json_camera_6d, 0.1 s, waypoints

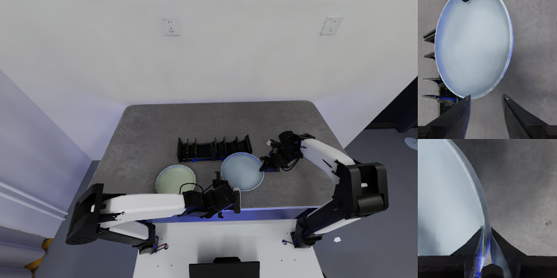R 247 145 786, -52 54 66, 85 30 43, 5. L 67 197 683, 41 -8 91, 5 100 6, 32. Camera 799, -2 -64 -77
{"right": {"position": [0.247, 0.145, 0.786], "rotation": [-0.035, -0.788, 0.615, 0.853, 0.297, 0.430], "gripper": 0.005}, "left": {"position": [0.067, 0.197, 0.683], "rotation": [0.909, -0.015, -0.417, 0.046, 0.997, 0.064], "gripper": 0.032}}

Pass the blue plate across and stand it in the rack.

{"right": {"position": [0.197, 0.100, 0.733], "rotation": [0.060, -0.816, 0.576, 0.955, 0.214, 0.204], "gripper": 0.000}, "left": {"position": [0.068, 0.197, 0.682], "rotation": [0.906, -0.018, -0.422, 0.048, 0.997, 0.060], "gripper": 0.032}}
